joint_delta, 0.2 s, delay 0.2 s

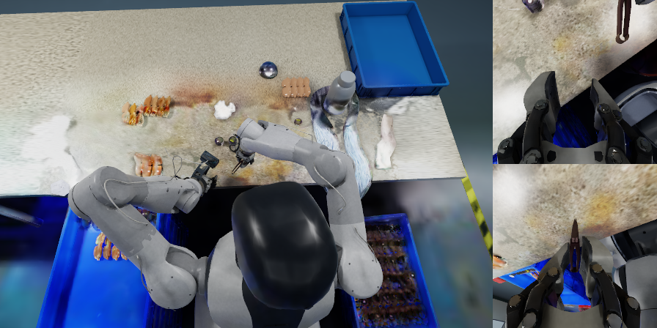R joints 18 -95 -44 -63 130 56 7, 471 63 93, 3 19 -98, -60 -78 -17, 12. L joints -43 -56 79 -131 -28 21 17, 408 188 112, 62 -32 -72, -56 -82 -12, 38. Camera -42 47 1202, 41 0 -91, -4 -100 -1

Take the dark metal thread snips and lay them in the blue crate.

R526470445508522479544488 L551469421496472562522499
